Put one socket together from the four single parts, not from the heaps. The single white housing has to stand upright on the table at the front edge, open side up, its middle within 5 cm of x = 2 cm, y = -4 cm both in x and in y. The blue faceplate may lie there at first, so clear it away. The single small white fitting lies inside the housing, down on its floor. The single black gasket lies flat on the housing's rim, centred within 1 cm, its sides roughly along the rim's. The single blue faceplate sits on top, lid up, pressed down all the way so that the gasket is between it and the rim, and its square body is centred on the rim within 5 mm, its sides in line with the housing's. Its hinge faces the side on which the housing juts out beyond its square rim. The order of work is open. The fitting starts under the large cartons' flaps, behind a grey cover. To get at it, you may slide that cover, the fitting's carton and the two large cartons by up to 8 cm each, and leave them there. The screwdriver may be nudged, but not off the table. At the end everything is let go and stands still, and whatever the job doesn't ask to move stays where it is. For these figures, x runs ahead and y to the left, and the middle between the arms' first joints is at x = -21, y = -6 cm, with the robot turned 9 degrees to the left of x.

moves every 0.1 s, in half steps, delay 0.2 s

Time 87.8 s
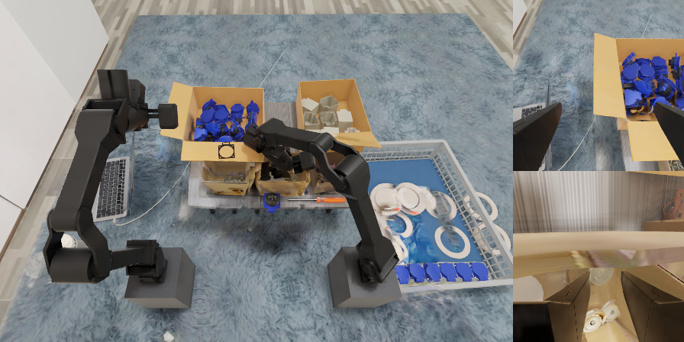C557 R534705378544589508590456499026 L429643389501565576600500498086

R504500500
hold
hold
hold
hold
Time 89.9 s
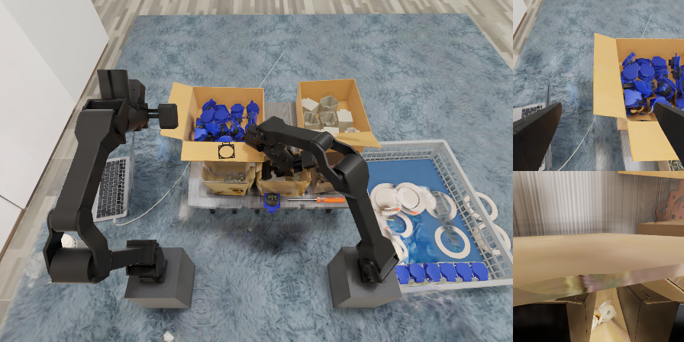C557 R535704378546588506589453499014 L429643389501565576600500498086

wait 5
R500502500
R500502500
R500502500
R500504500
R500504500
R497502501
R497502501
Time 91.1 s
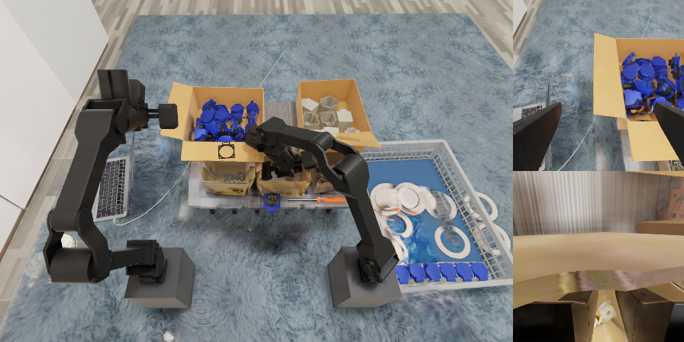C557 R535705378546588506589454499014 L429643389501565576600500498086

R500504500
R500504500
R500504500
R500500500
hold
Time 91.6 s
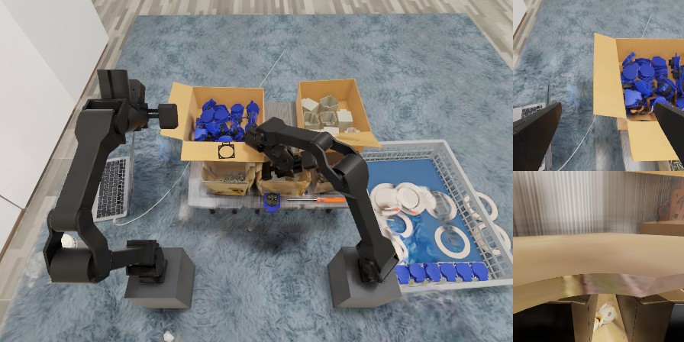C557 R535705378546588506589454499014 L429643389501565576600500498086

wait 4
R498500499500500500508
R500500500500500500508
R500500500500500500506
hold
hold
hold
R498500499
hold
R496500500
R496500500
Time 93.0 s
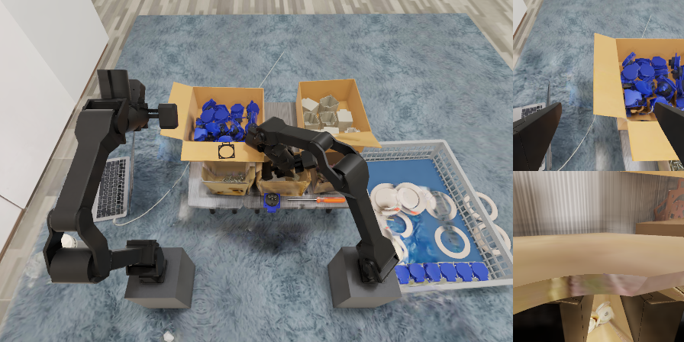C557 R536705378547588506588453499021 L429643389501565576600500498086

hold
R498500499
R496500500
R496500500
hold
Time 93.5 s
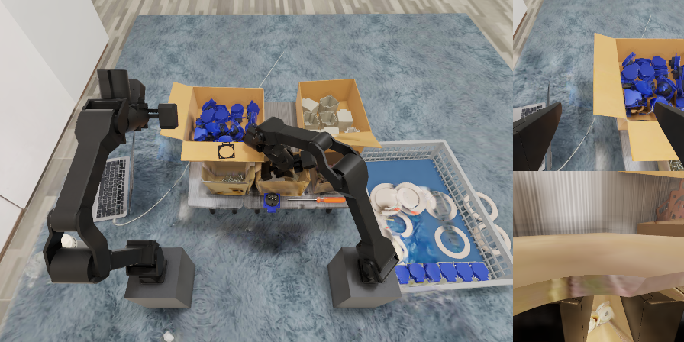C557 R535705378547588506588453500021 L429643389501565576600500498086

R498500499
hold
R498500499
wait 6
R500500500502500501500
hold
R501500498503500499500
hold
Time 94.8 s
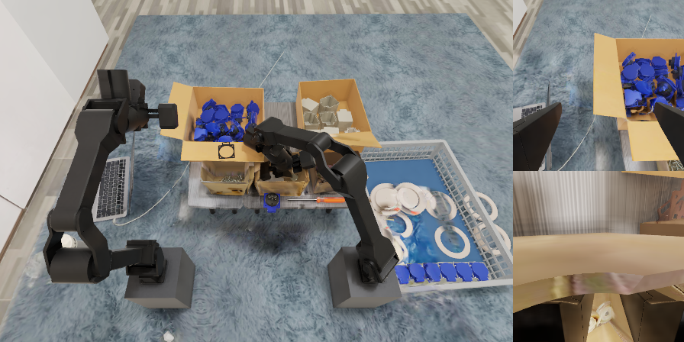C557 R534705378547588507588453499021 L429643389501565576600500498086

R503500499504498501500
hold
hold
R503500499503500499500
hold
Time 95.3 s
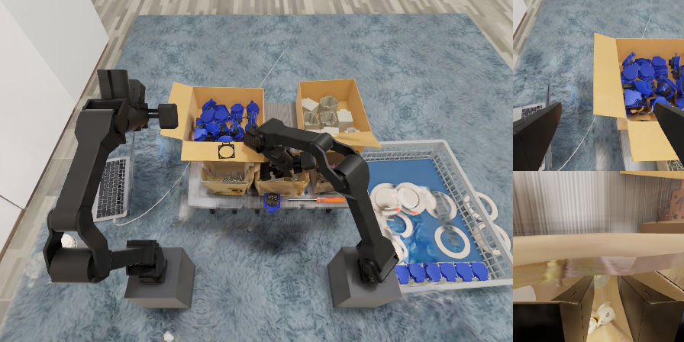C557 R534705378546588509589454499021 L429643389501565576600500498086

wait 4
R500500500
hold
R497498501500500500505
R496500499500500500505
R497498501502500501506
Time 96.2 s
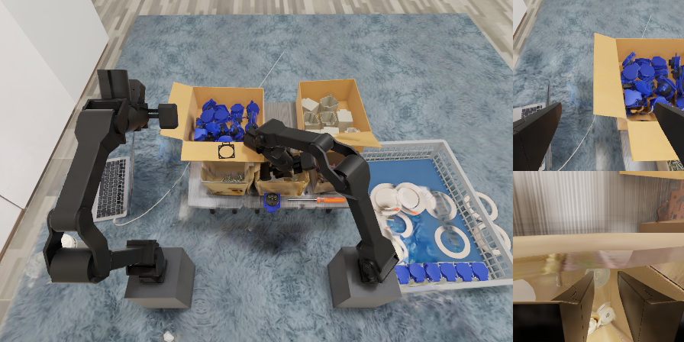C557 R534704378546588510589454498023 L429643389501565576600500498086

R497500501
hold
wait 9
R498500499500500500505
R498498499500500500505
R498498499500500500506
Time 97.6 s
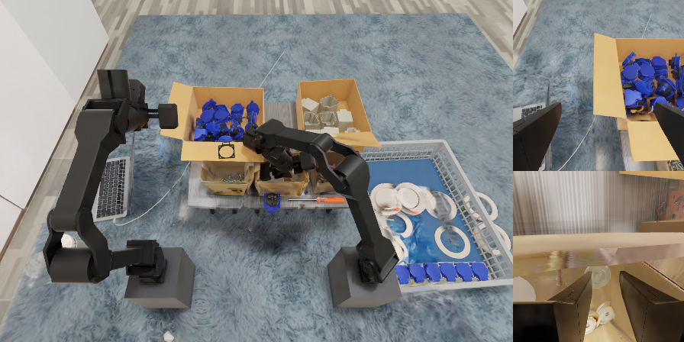C557 R534704378546588510588453498026 L429643389501565576600500498086

R498500499500500500505
hold
hold
hold
hold
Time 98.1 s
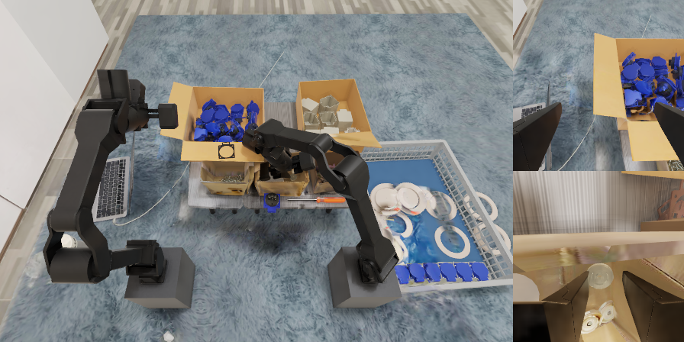C557 R533704378546588510589454498030 L429643389501565576600500498086

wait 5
R499502502
R498502499499500502500
hold
R498502499499500502500
hold
R498502499497500503500
hold
hold
hold
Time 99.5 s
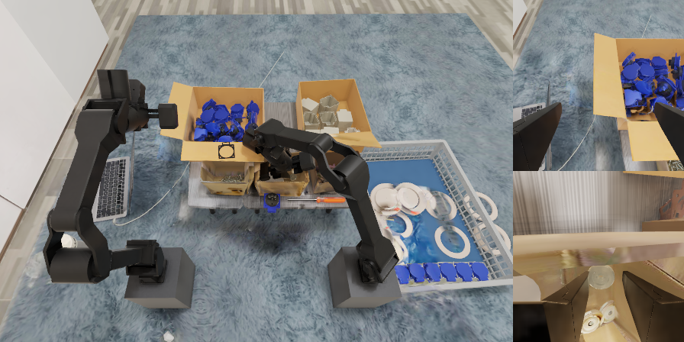C557 R533705378544589509590456498030 L429643389501565576600500498086

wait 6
R501500498500500500496
R500502500499500502500
hold
R498502499500500504500
hold
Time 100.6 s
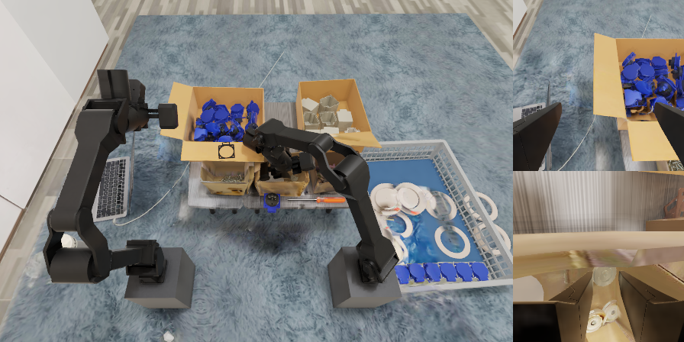C557 R533705378543590508590457498025 L429643389501565576600500498086

R498500499500502504500
R497500501498502506500
hold
hold
hold
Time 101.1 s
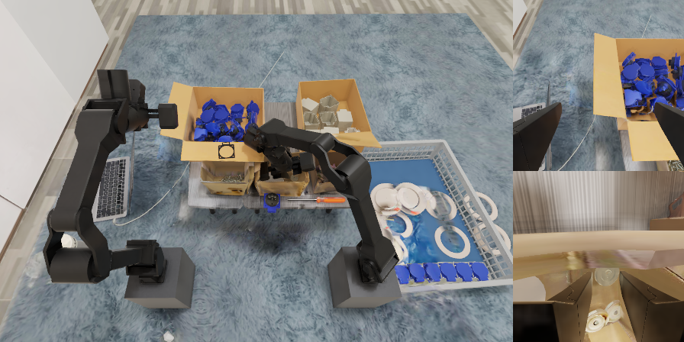C557 R533706378541591507591460498025 L429643389501565576600500498086

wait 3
R500500500
R503500499501500498500
R504500500
R505500498501498496500
R505502498
R504500500501500496500
R503498499
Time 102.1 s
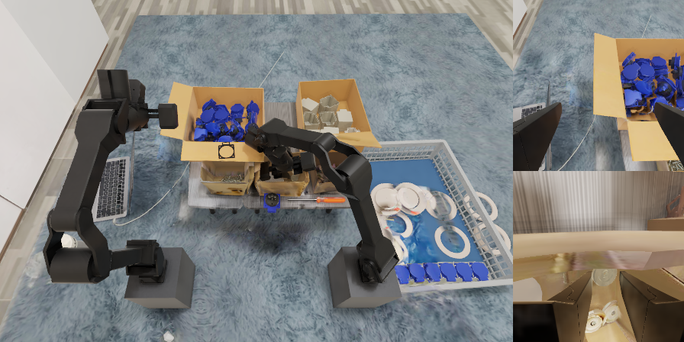C557 R533705377542590508591458498025 L429643389501565576600500498086

R502496501
R502496501501500498500
R500494500
R500494500503498499500
hold
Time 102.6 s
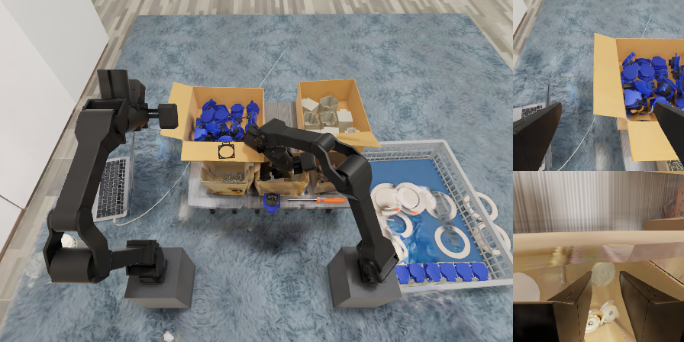C557 R533705378543590509590457499025 L429643389501565576600500498086

R504500501501500498496
R506502502
R504502501
hold
hold
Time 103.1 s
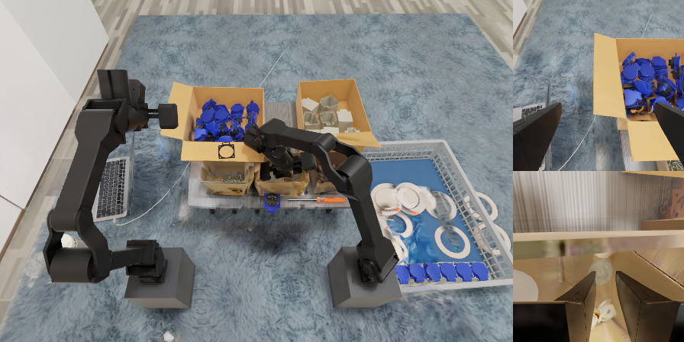C557 R534704378544589510590456499019 L429643389501565576600500498086

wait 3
R500502500
R500504500
R502504501
hold
R500502500
R500504500
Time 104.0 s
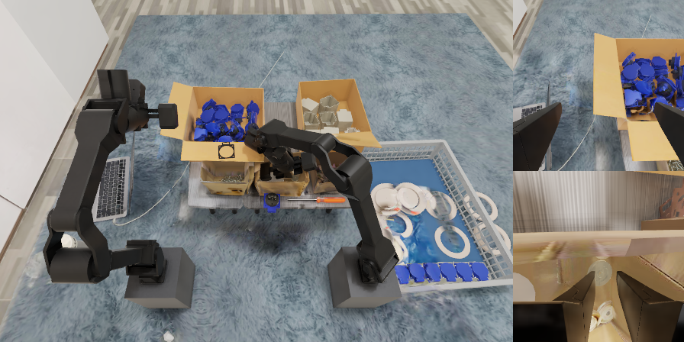C557 R534705378544589510590456499019 L429643389501565576600500498086

R502504501
R500500500
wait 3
R498500499500500500507
R500500500500500500506
R497498501500500500505
R496500500
R494500500
hold
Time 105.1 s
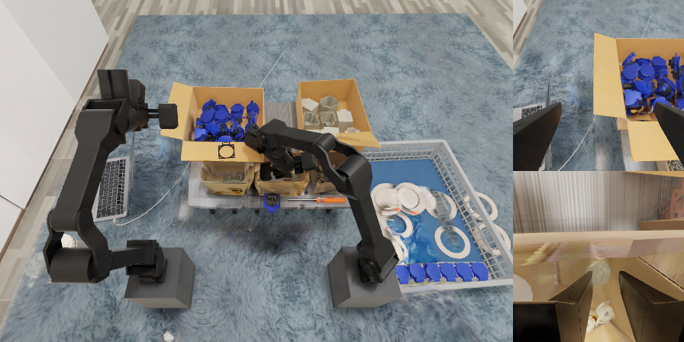C557 R534705378544589510590456499024 L429643389501565576600500498086

hold
R498502499501500503500
R496502499
hold
R498502499
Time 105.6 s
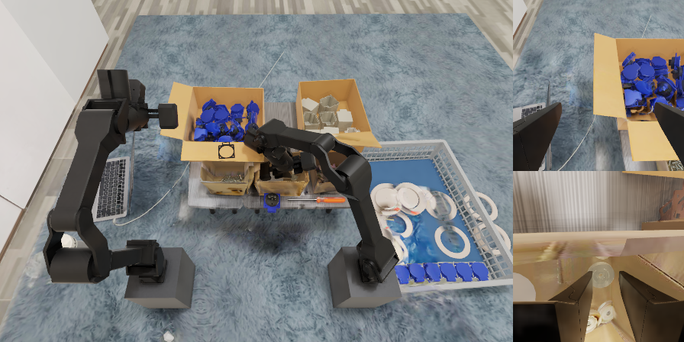C557 R534705378544589510590456499024 L429643389501565576600500498086

R496502499499500502500
hold
hold
hold
hold
R499500502501500503500
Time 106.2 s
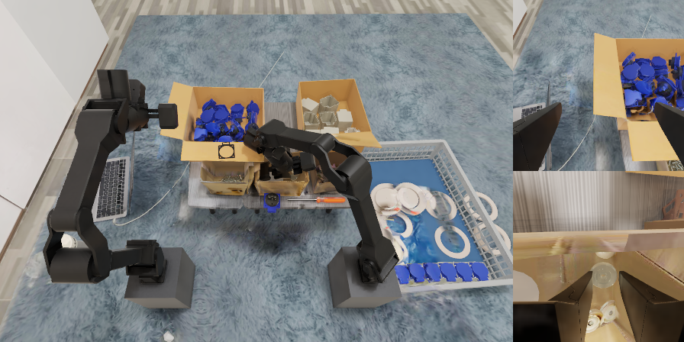C557 R533705378543590510590457498024 L429643389501565576600500498086

hold
R498500499
R498500499499500504500
R497500501
hold
hold
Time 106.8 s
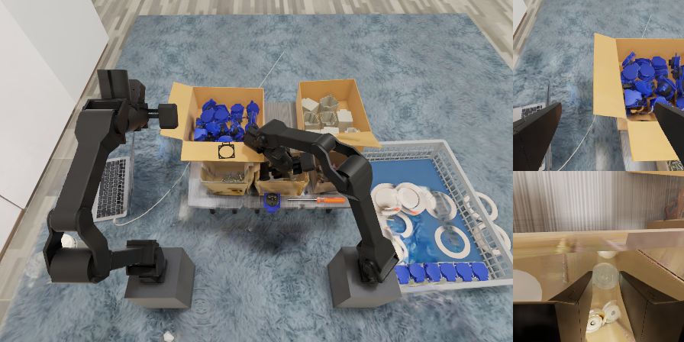C557 R533705378541591510591459498024 L429643389501565576600500498086

hold
hold
hold
R498500499
hold
R498502499
hold
hold
R497502501499500502500
hold
R497500501
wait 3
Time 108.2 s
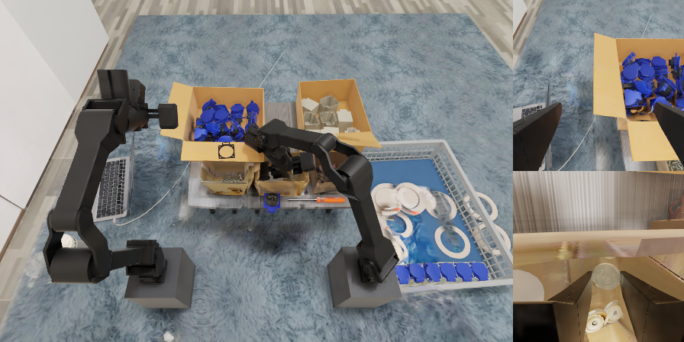C557 R532706378540591509592460498025 L429643389501565576600500498086

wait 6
R501502498498500499496
hold
hold
hold
hold
hold
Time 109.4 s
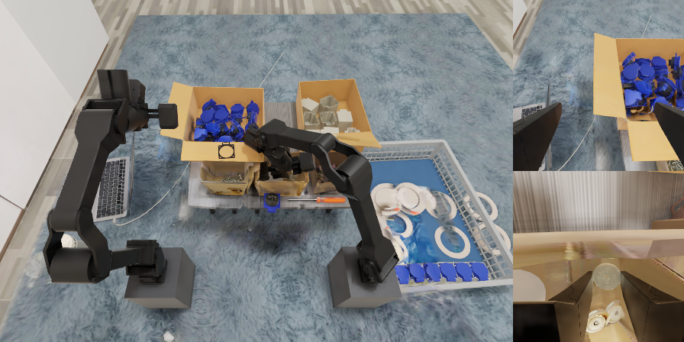C557 R532706378540591509592460498024 L429643389501565576600500498086

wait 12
R503498499501504498500
R505494498500506494500
R508494496498506493500
R507494498500504494500
R507496498500504496500
R506494500500504496500
R504496500
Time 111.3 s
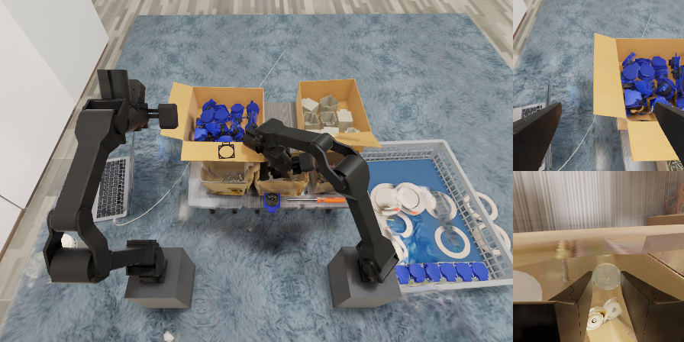C557 R533705377544589507590456495024 L429643389501565576600500498086

hold
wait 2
R502496501500502500500
R504494501498504499500
R506492500
R508494501498504499500
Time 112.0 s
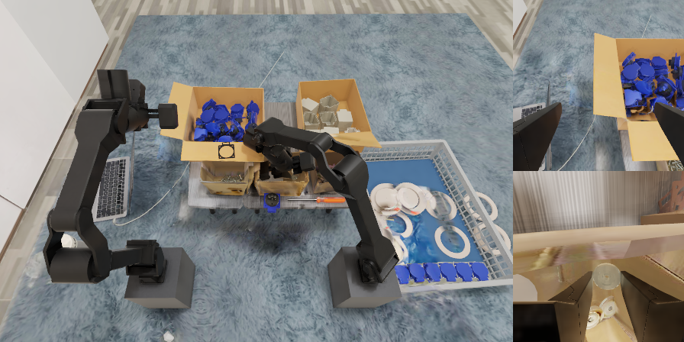C557 R534704377546589505589455493024 L429643389501565576600500498086

R509496499
R507496498
R509498499
R508496501
R508498501
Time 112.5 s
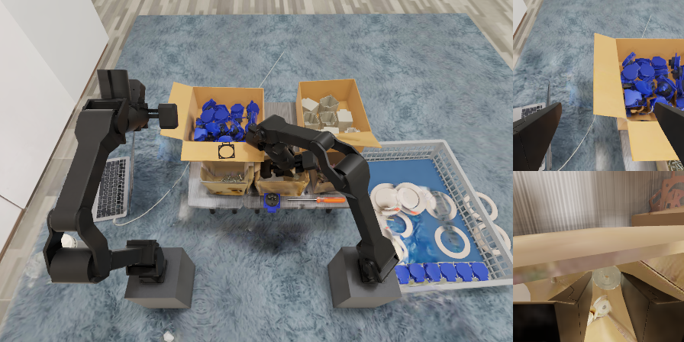C557 R536703377546589504589455492024 L429643389501565576600500498086

R508496501
R504498500
hold
hold
hold
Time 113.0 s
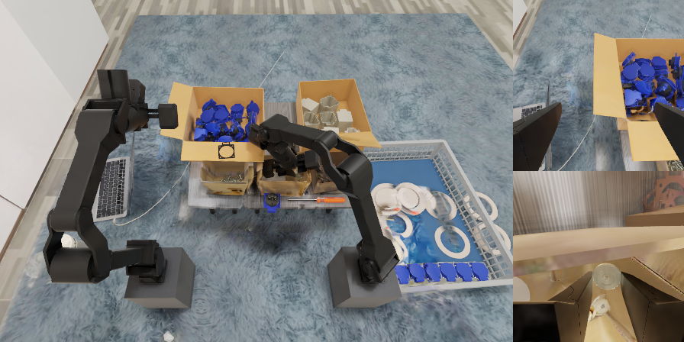C557 R537702377546589504589455492024 L429643389501565576600500498086

R503494499
R503492499501498503500
R501492498
R501494498500498504500
R501494496501498509500
R501494498501498509500
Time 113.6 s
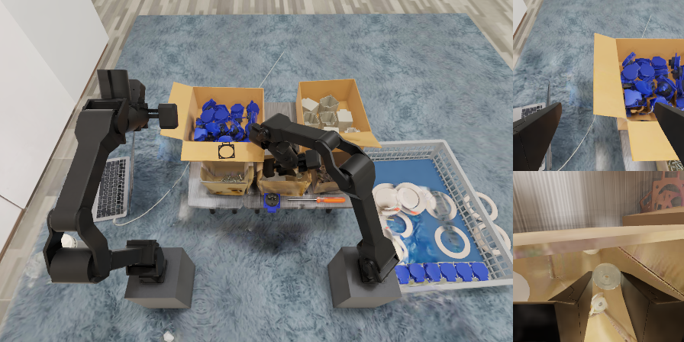C557 R538701377544590505590457493024 L429643389501565576600500498086

R501494498501498509500
R499492497502498511500
R499494497503498510500
R498492499501498509500
R500492500501498509500
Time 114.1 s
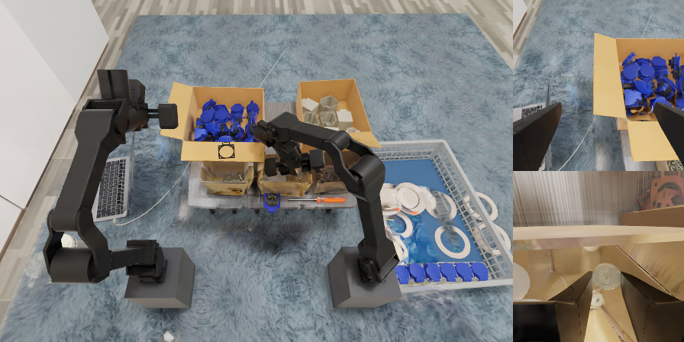C557 R538700376537593506593464494024 L429643389501565576600500498086

R500500500500500500500
R500500500500500500500
hold
hold
hold
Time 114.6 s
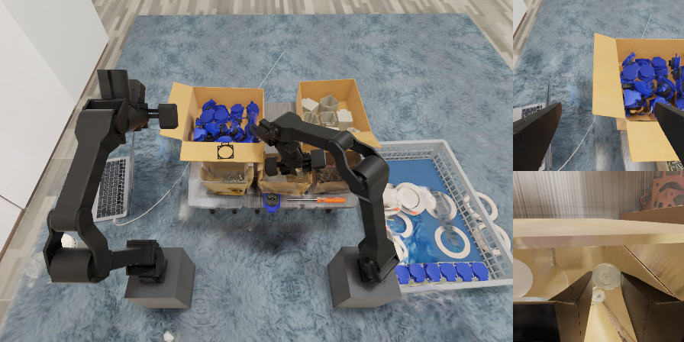C557 R538699376535594506594466494024 L429643389501565576600500498086

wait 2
R499496497500496504500
R500494496501494509500
R500494494500494511500
R500496496500496506500
R499494497500498504500
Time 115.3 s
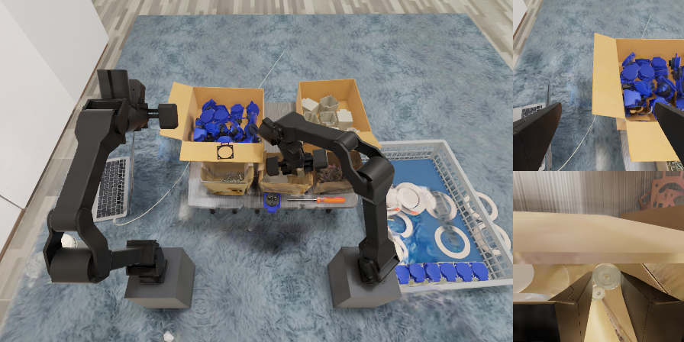C557 R538698375531595507595469497024 L429643389501565576600500498086

R500500500500500500500
R500500500
hold
hold
hold
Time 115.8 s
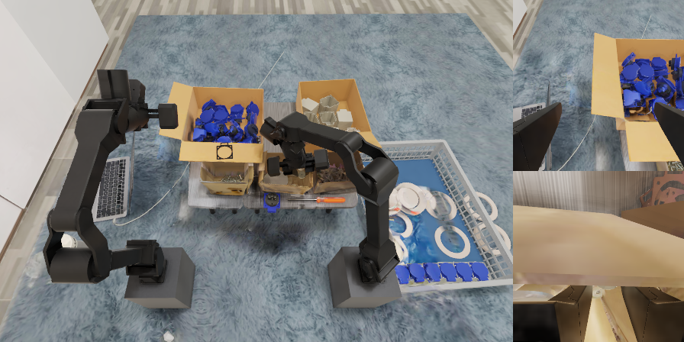C557 R538698375530595507595470497024 L429643389501565576600500498086

hold
R499502502
R499504504
R499504504500502500500
R499506504
R500506506501502498500
R500508504
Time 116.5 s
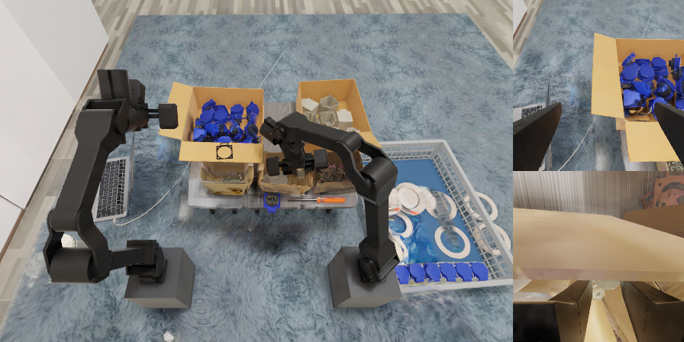C557 R538699376530595507596471497024 L429643389501565576600500498086

R501506503
R501506503499502497500
R501508503
R499508502499502497500
R501506503
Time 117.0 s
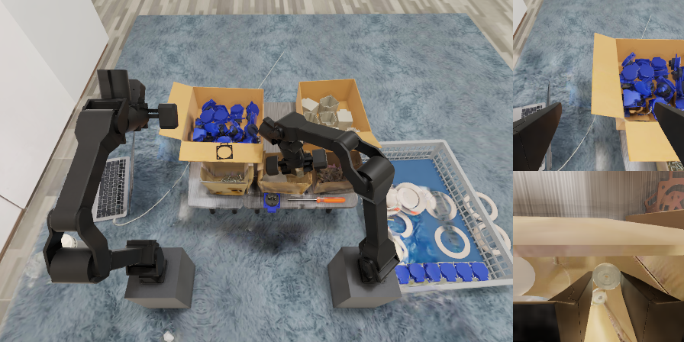C557 R537700377530595507595470496024 L429643389501565576600500498086

hold
hold
hold
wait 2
R501504498500502496500
R499506497500500494500
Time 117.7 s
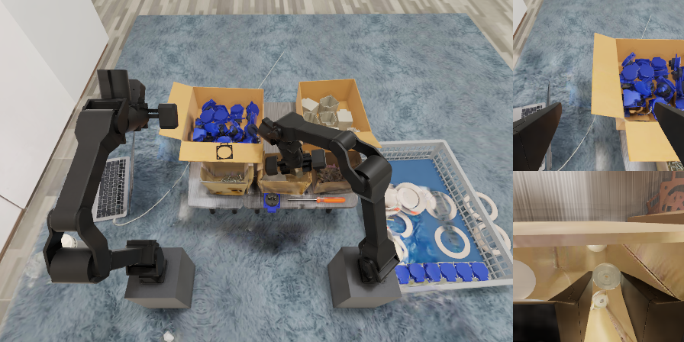C557 R537701377531595507595469495024 L429643389501565576600500498086

R498506499500500494500
R497504501500500494500
hold
hold
hold
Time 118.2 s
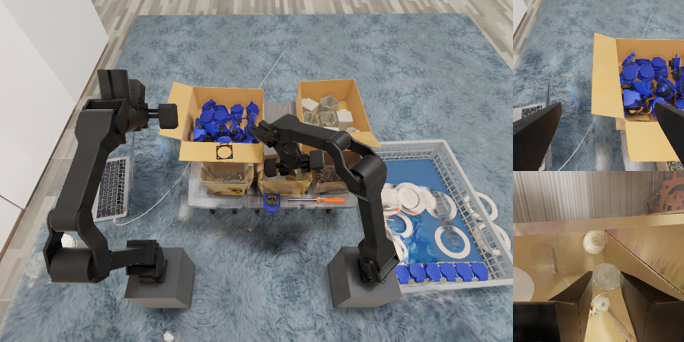C557 R537702377536593507593464495024 L429643389501565576600500498086

hold
R499500497501500503500
R498500495500498506500
R496500492499498508500
R494500493501496509500
R498498495501496509500
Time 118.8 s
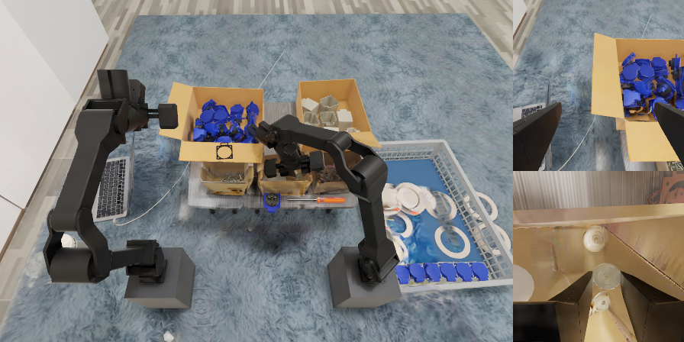C557 R537702376533594507594467496024 L429643389501565576600500498086

R498496495501498509500
R498494495500498506500
R498494499
R498494499501498503500
R499492497500498504500
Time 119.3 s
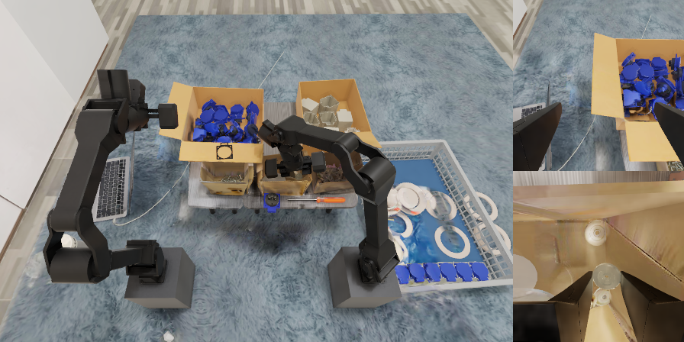C557 R536701375528596508596473497024 L429643389501565576600500498086

R501494498
hold
hold
hold
hold
